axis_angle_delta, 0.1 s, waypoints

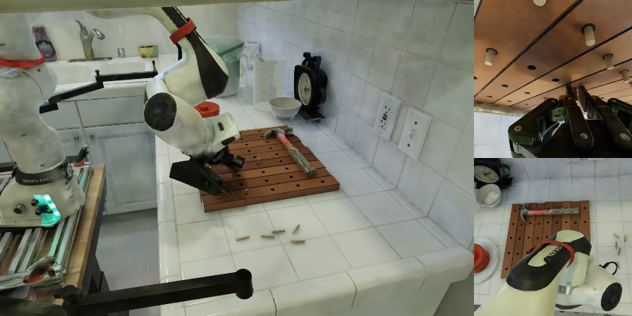R 496 -88 38, 50 49 -72, -70 71 0, 15. Camera 344 -796 500, 19 83 -52, 97 -23 0

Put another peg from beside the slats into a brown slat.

position: -0.3 0.2 1.5; rotation: 0.05 0.86 0.51 0.8; gripper: 1.4
